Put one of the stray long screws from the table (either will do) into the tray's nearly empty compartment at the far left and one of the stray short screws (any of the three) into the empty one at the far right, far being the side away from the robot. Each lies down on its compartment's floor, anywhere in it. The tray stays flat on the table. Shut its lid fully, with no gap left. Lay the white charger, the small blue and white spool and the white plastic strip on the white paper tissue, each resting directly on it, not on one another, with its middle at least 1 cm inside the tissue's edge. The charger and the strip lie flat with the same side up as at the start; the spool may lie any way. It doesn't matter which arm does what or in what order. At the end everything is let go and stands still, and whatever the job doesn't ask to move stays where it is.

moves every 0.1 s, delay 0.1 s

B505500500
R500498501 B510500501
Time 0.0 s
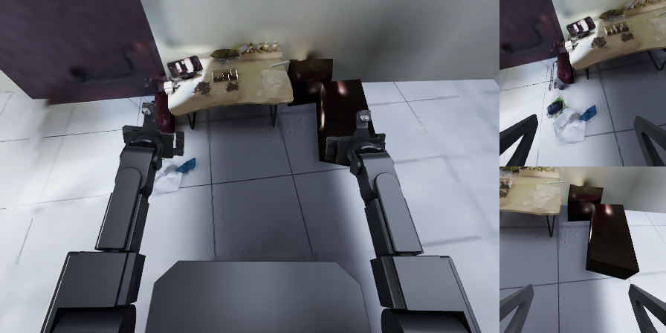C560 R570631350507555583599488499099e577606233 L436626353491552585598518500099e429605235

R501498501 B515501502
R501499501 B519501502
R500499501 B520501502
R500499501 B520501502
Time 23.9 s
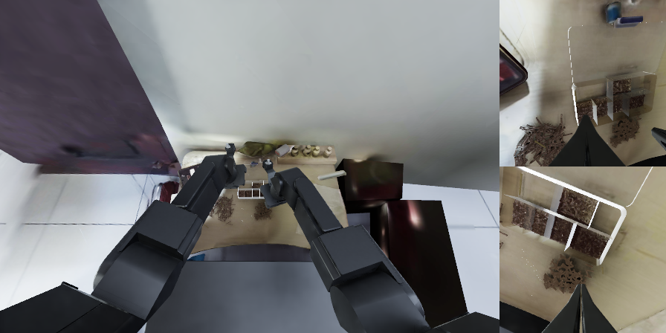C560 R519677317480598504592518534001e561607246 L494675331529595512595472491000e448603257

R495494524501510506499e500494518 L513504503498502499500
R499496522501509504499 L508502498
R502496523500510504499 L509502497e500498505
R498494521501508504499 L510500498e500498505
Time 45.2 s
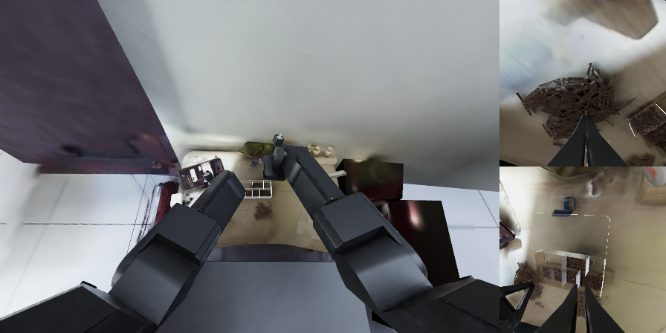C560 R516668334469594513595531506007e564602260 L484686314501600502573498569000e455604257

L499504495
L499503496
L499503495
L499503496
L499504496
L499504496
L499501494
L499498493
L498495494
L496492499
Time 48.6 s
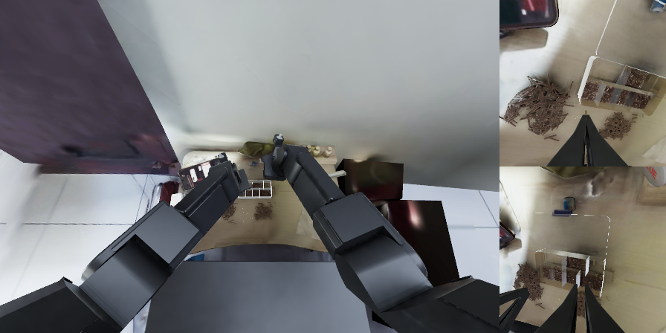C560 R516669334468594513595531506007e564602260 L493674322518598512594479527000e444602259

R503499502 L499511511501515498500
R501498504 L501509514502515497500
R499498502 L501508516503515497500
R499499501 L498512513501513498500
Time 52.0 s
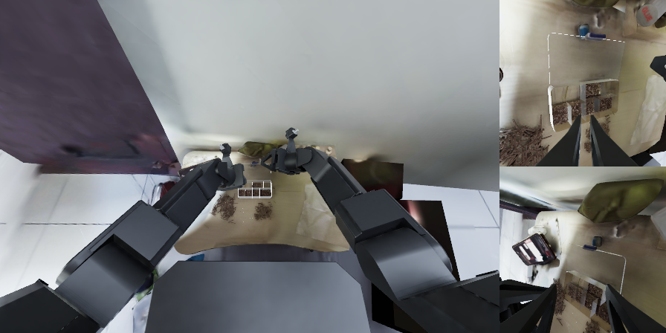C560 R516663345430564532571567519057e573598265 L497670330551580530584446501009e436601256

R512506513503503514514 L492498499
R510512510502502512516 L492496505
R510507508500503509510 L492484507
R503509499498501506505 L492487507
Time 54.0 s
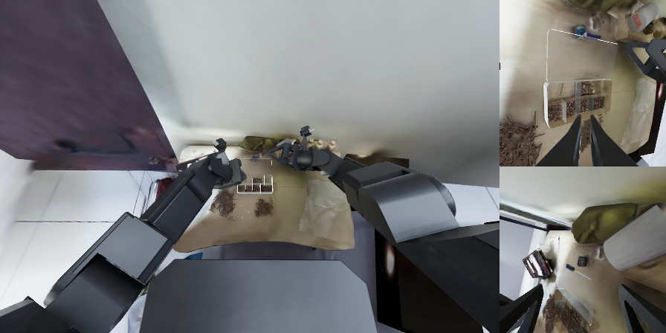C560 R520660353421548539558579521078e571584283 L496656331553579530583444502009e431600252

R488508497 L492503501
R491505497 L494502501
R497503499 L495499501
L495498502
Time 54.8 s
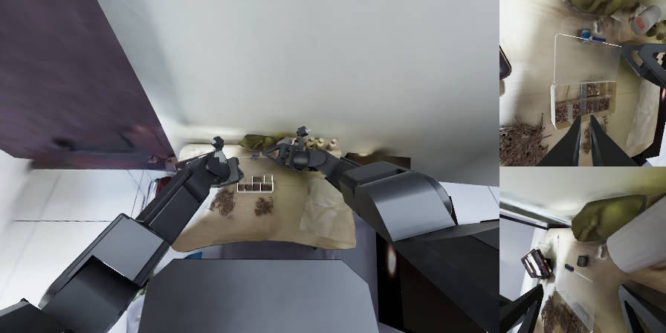C560 R517661352421547539557579521078e569584283 L493655331552579532584445501009e429600251

hold
hold
L500511499
L500520499
R494501500 L499529497
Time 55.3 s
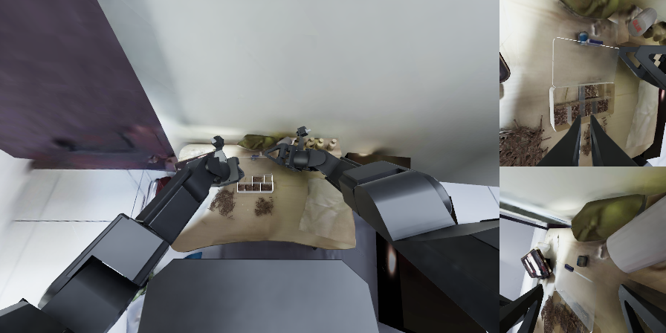C560 R517661352421547539557579521078e569584284 L493657332552578534584445499009e429600251

R489501501500501500500 L501531496496500500500
R484501500 L504523497497500500500
R483501500 L507517499
R485501499 L511509502
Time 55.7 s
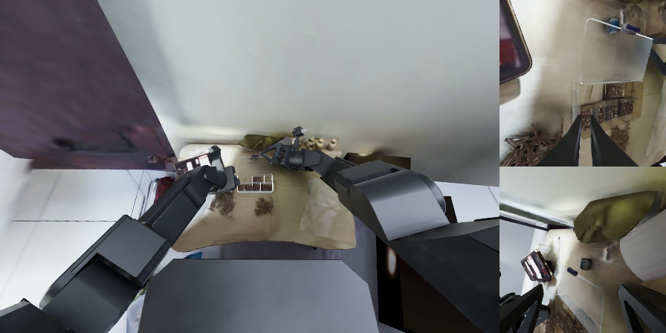C560 R513661353421547540558579520078e567585283 L490666330550580532585447501009e429600251

R485501498e494507494 L510509501
R491495499e503522474 L508508499
R497481508500506505500 L507508496
R498486495505497499493 L507508496
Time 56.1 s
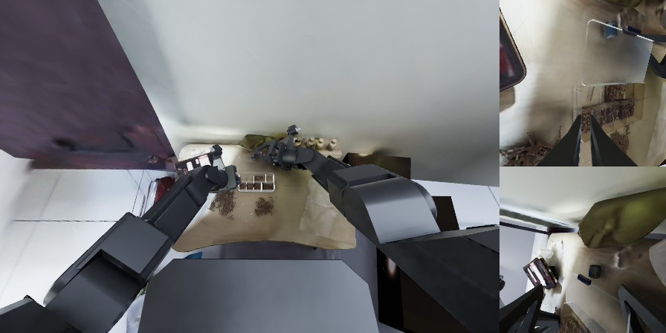C560 R507658354421548538558579519078e565588279 L490666331551579533584446500009e430600252

R506489496503500501493e512515477 L507506497
R511490500500501498488e512510483 L510502498
R510492497498499494492 L510502498
R505493492497499495488 L509501499
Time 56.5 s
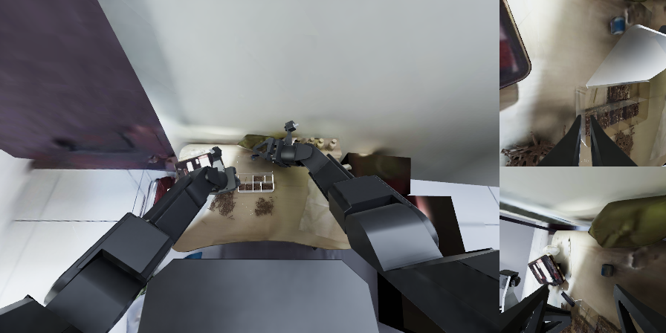C560 R507655353422550537560578518066e566594272 L490668330550580532585447501009e430600253

R503495489497499496492 L506501499
R503496487497498496488 L503501499
R505498485496498495492 L502501499
R506500483496498494488
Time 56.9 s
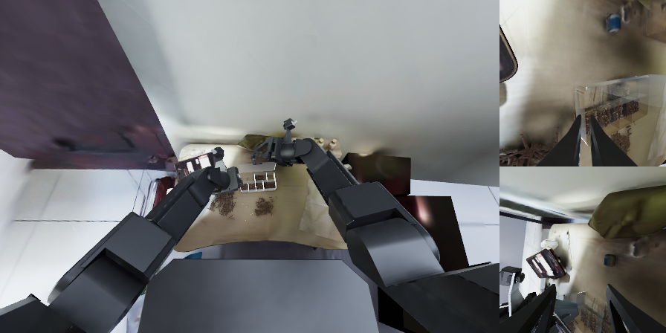C560 R507653350425558532564575514050e567597266 L492668330551580532584446501009e431600253

R506501482496498494492
R505502480496498495500
R505502479496499495500
R504503478495499494500 L499493499
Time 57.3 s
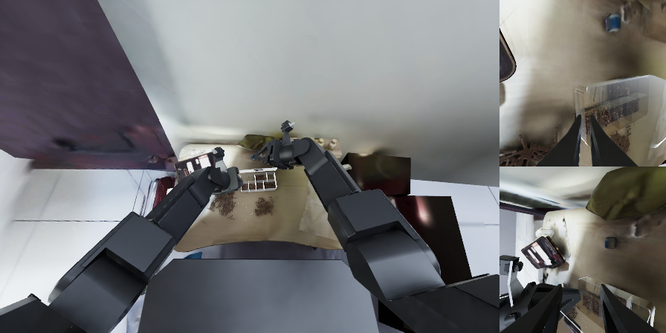C560 R507653344430566525570571509039e567599261 L492668330551580532584446501009e431600253

R502503478495498494500 L498486499
R501503481498498497500 L489475496
R499504482 L480468492503500500500
R501507482 L473474492504500501500
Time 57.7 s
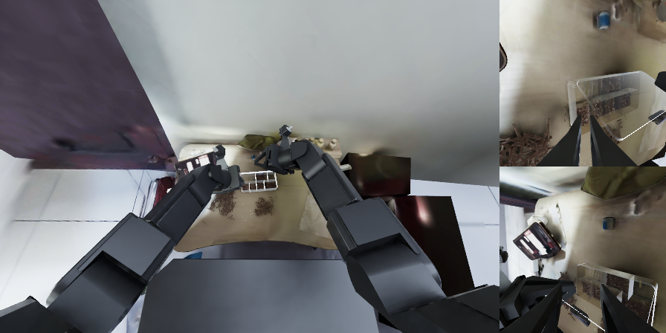C560 R507653339432570522573568507039e567601257 L493663328552581529584446502009e430600251

R502509483 L465480494506498505510
R502509485 L463483493507496509510
R502510485 L462485490507497511506
R503512484 L461486489507497511510
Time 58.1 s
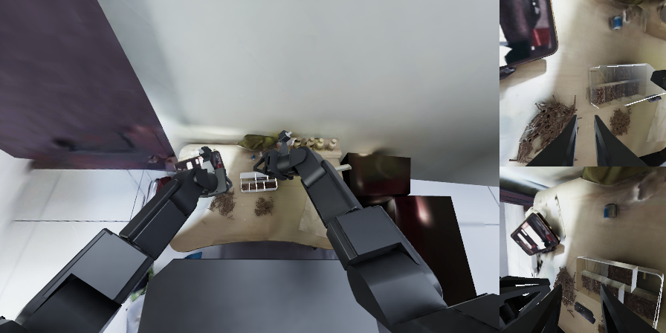C560 R506655335432570522573568507039e567602254 L480659323542584534589454503018e421600242

R503513484e508502491 L460485492508497511510e480496475
R503513485 L461485491508497510506e481496475
R506515486 L460489491507496511512
R509516488 L456490493507497513511
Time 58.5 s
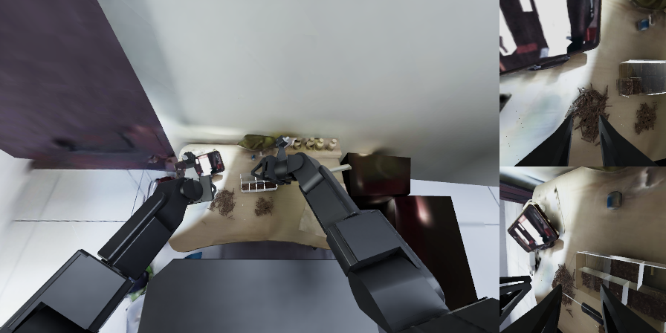C560 R504657333432570522572568509039e567603253 L468657319529586541594466504029e416599235

R509517488 L459491495507497511506
R509518488 L459494496507497512514
R509519488 L458498496507496513514
R509518489 L463498497506497511508
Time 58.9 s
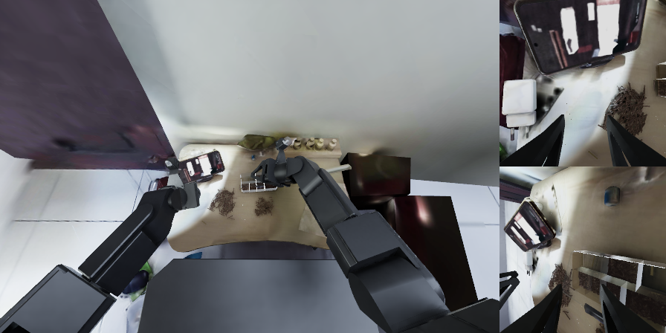C560 R504660332432569523572568509039e567603252 L454658316513586549598481507046e410596230

R509514490 L461500497506497512514
R508509492 L456502499507496514513
R508507494 L458505496504496512508
R507501494 L470504496501498508500
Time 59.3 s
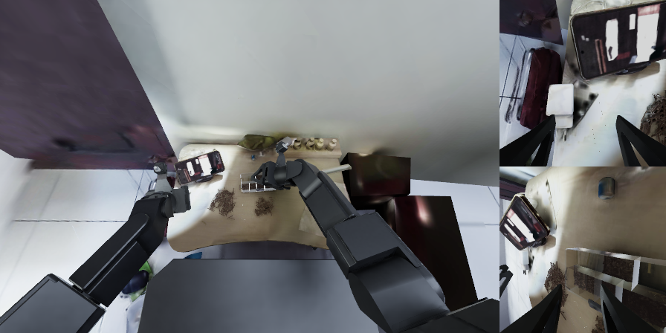C560 R505662331432570522572568509039e567603252 L441660315497583556599496511063e408595226

R507496494 L482499499501499504500
R506485497501500498500 L488495502502499503500e498500495
R506477499503501497500 L489495502501499503500
R505485507507502492500 L491496500
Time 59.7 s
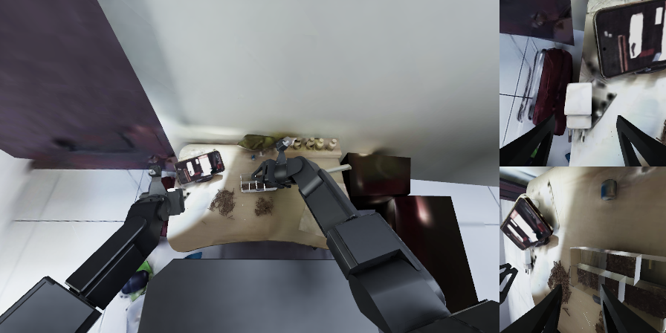C560 R505657331434572522574566507039e567603252 L437660315494582556599499512063e407595225

R503496514511502487500 L494497500
R499503516511502486500 L495497500
R495502518511502487500 L497497501
R490499522511502488500 L498497501
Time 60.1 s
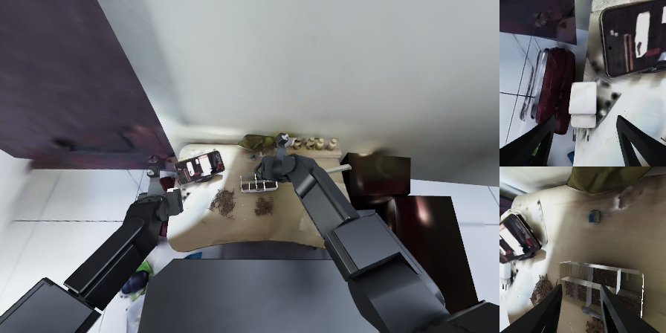C560 R507657338452579538587547513039e565603253 L437660315493582556599500512063e407595225

R491502521511502487500 L499497501
R494506519510502486500 L499497501
R495507517509502487500 L500498501
R496505509504501492500 L500498501
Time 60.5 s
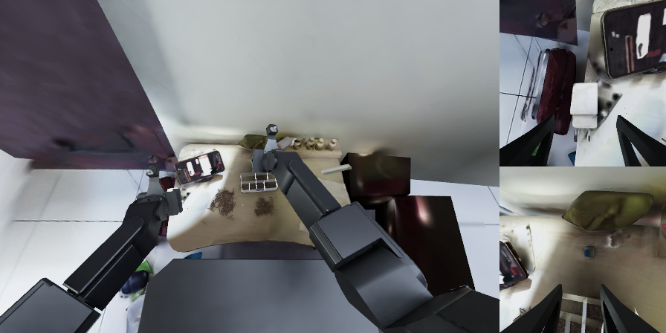C560 R505658348469579554595527515039e560601258 L437660315493582556599500512063e407595225

R496505507504501493500e496495513
R499506510506502491500e495494514
R498507510505500491500
R498505506503500495500
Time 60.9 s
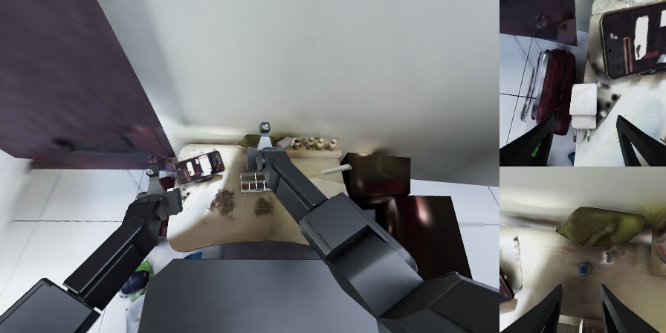C560 R505659353479577561598515514039e557599263 L437660315493582557599500512063e407595225

R498508500500500498500
R501509499500501498500
R501510500
R499508501500500498500
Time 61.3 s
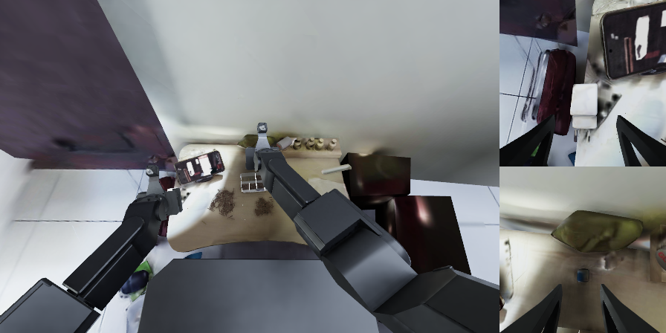C560 R504661354481576562598513514039e555598265 L437660315493582557599500512063e407595225

R499508501e500496509
R500507501501500499500e501496509
R502505500
R506505498
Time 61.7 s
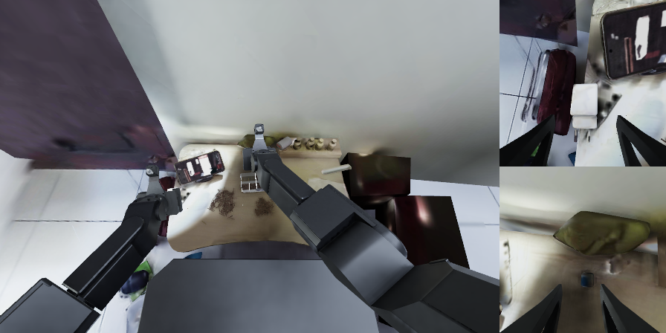C560 R503663355482575563598511514039e554597268 L437660315493582557599500512063e407595225

R505504498
R504503498
R504503498
R505503499
R504502499
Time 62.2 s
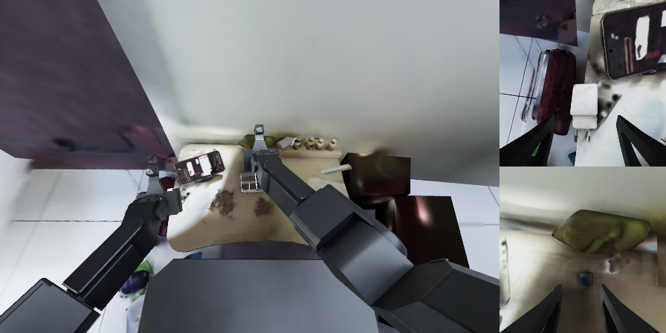C560 R503663354482576563598511514039e554597268 L437660315493582557599500512063e407595225

R504502499
R504502499
R504502499
R502502499
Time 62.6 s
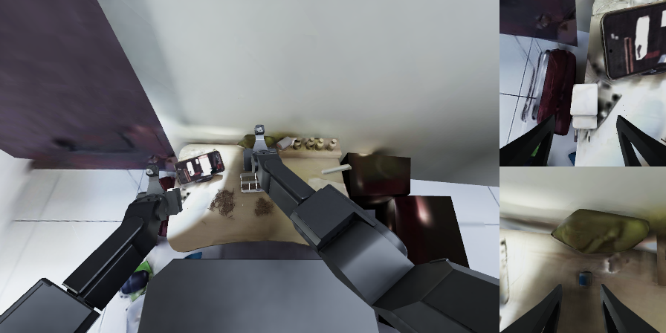C560 R503663354482576563598511514039e554597268 L437660315493582557599500512063e407595225

hold
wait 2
R500509500500497500500
R500517502500494500500
R504520506498496498500
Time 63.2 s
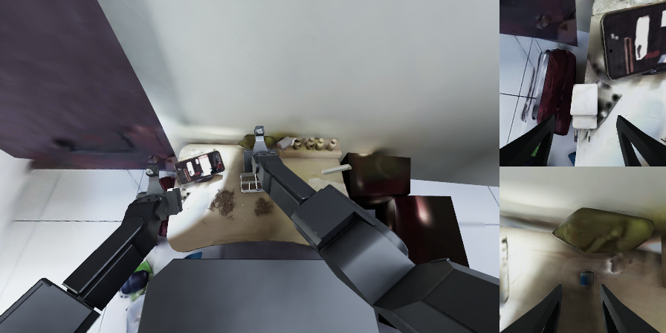C560 R502667354478575562597512519039e554596270 L437660315493582557599500512063e407595225

R502515513
R496505511
R489499503
R492500497499500501469
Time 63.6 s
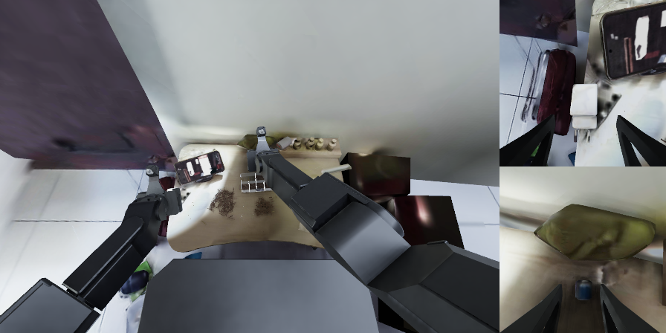C560 R505670358480576562598510520039e552592275 L436660315493582557599500512063e407595225

R495501498500500501469
R494501498500500501483
R494501497499500501493
R494500497499500501493
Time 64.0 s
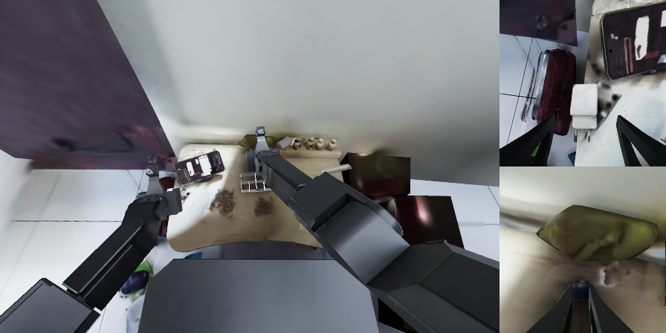C560 R504670358480576562598510520016e551592275 L436660315493582557599500512063e407595225

R495500498500500501493
R496500498 L500509503500501500500
R497501498 L500518505
R500502498 L498527504
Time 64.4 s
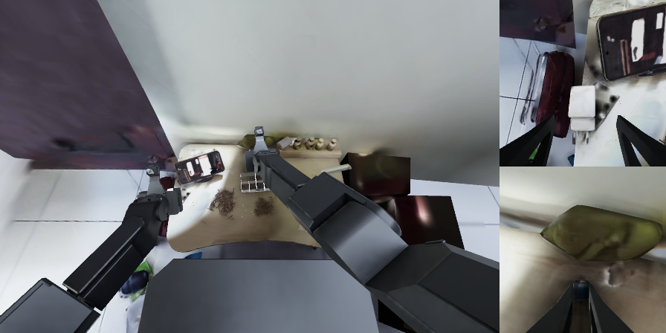C560 R503670358480576562598510520016e551592275 L436661316493581558599501510063e407595226

L499527507
R502487497 L505525509498500498500
R502474495 L506524508
R509465492503499501490e534512480 L503518503498499498500
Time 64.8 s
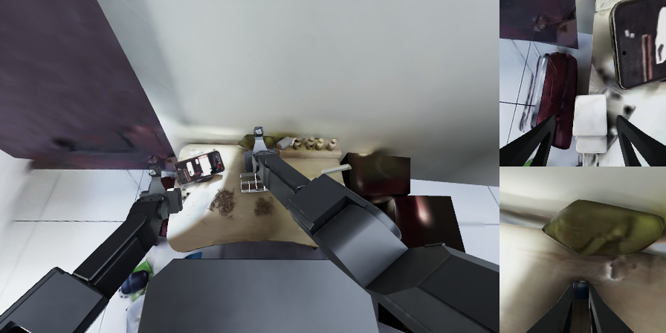C560 R502668355480578559598511518016e553593273 L434667319493581558599501510063e409596229

R521462495505499500490e540509482 L505511499498498498500
R529471492506498499490 L507507498
R530485485504499500490 L508506499
R530494481 L507506499
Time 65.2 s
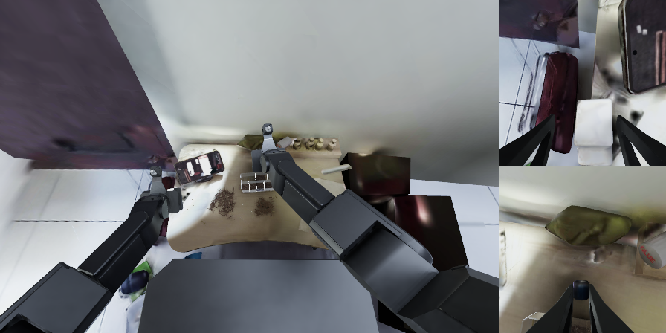C560 R510659350480577560598511518016e565598264 L434670320493581558599501511063e409596230

R534495483 L506506499499500498462
R536494485 L505504499499500499462
R535495484 L503502500499500500475
R534496482 L503501501500500500489
